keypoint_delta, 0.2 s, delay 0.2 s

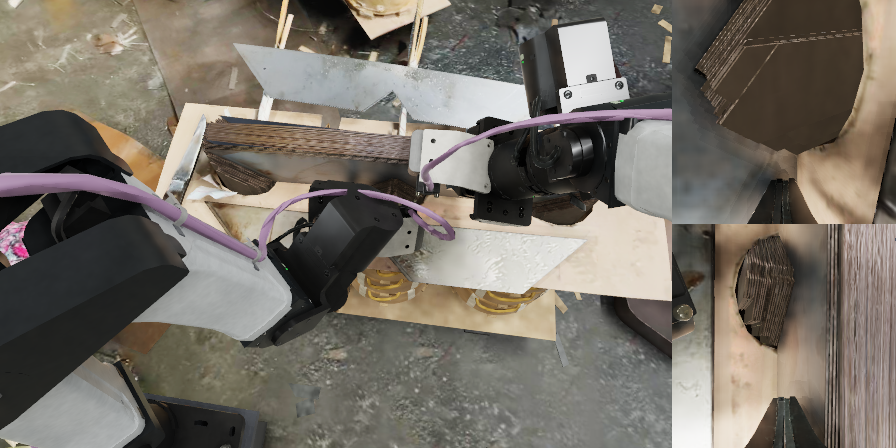R 103 498 253, -40 86 31, 12 -29 95, 0. L -25 539 269, 13 56 82, -10 83 -55, 0. Camera 559, -7 92 38, 100 8 0

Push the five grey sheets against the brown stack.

R499500502501499502501498501 L489472468498511493499492506
